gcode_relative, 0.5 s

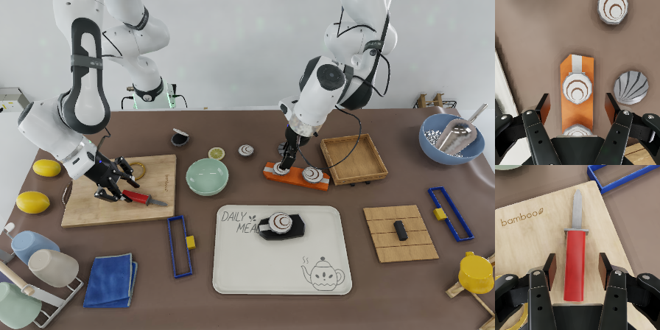R 542 -371 60, 15 53 -84, 97 -26 1, 50. L 448 99 91, -5 -20 -98, -96 27 0, 73. Camera 1044 -44 891, -58 3 -81, 3 100 1

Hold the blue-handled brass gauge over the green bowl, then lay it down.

T1 G91 G1 X-34.0 Y-49.1 Z9.7 A-2.1 B0.2 C12.1 S49.3
T2 G91 G1 X0.0 Y0.0 Z0.0 A0.0 B0.0 C0.0 S72.5
